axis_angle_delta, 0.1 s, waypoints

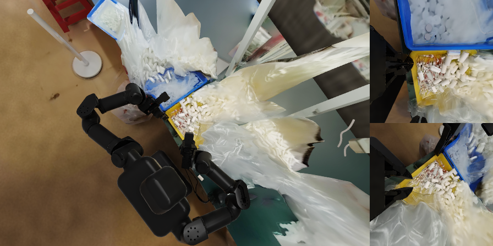R 289 100 108, 33 33 -88, 70 -72 0, 26. L 279 317 39, 20 -44 -87, -12 -90 43, 0. Camera 212 46 1458, 10 12 -99, 77 -64 0

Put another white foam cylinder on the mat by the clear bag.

right position: 7.1 3.5 -2.3; rotation: -0.01 0.03 -1.00 22.7; gripper: 2.7
left position: 0.1 -0.1 0.0; rotation: 0.17 0.95 0.25 0.7
